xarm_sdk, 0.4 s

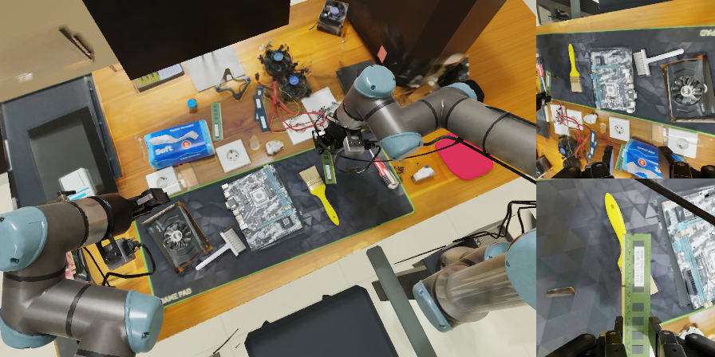R 450 -202 120, 2 20 -98, 29 94 20, 29. L 402 245 337, 24 -44 -86, 2 89 -45, 50. Camera 126 109 1082, 30 -13 -95, -38 -92 0
right.set_servo_cartesian([450.0, -202.0, 120.5, 168.5, -2.4, 163.4])
right.set_gripper_position(284)
left.set_servo_cartesian([402.0, 245.4, 337.2, -152.4, 12.9, -174.5])
left.set_gripper_position(483)

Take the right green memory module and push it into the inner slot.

right.set_servo_cartesian([456.3, -76.3, 155.7, 141.9, -1.5, 179.5])
right.set_gripper_position(191)
left.set_servo_cartesian([418.7, 82.2, 256.8, -136.7, 1.0, -175.8])
left.set_gripper_position(250)
